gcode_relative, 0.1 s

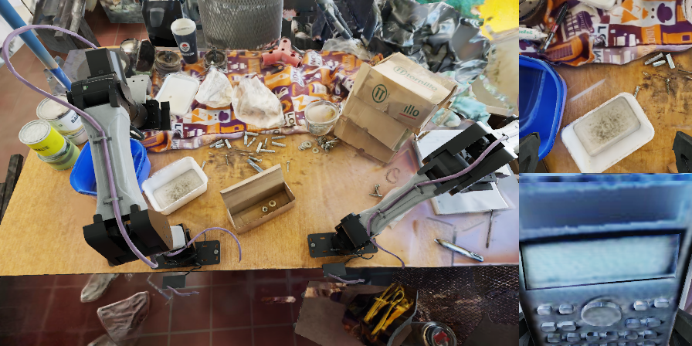R 164 -618 81, 1 -1 -100, -100 2 -1, 83. L 279 274 293, 45 -1 -89, 1 -100 2, 90. Camera -179 25 874, 45 -3 -89, -7 -100 0

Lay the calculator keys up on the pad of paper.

T1 G91 G1 X1.3 Y-10.7 Z-4.7 A0.2 B0.0 C0.0 S76.2
